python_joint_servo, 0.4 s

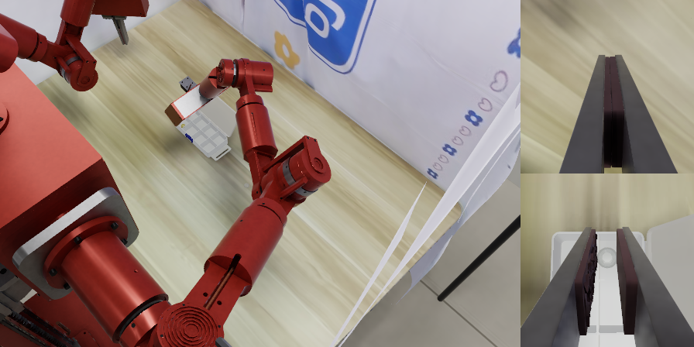R joints -27 110 23 -43 68 65 -37, 390 143 55, 0 53 -85, 100 0 1, 10. L joints -125 -100 92 -108 10 141 -40, 400 409 88, 2 -1 -100, 66 -75 2, 0. Camera -7 -528 1024, 35 37 -86, 73 -69 0
right.servo_j([-0.463, 1.920, 0.395, -0.744, 1.193, 1.130, -0.651])
right.gripper.move(0.010)
left.servo_j([-2.178, -1.738, 1.603, -1.878, 0.180, 2.465, -0.699])
left.gripper.move(0.000)

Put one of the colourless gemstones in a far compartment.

right.servo_j([-0.470, 1.951, 0.398, -0.677, 1.182, 1.104, -0.679])
right.gripper.move(0.005)
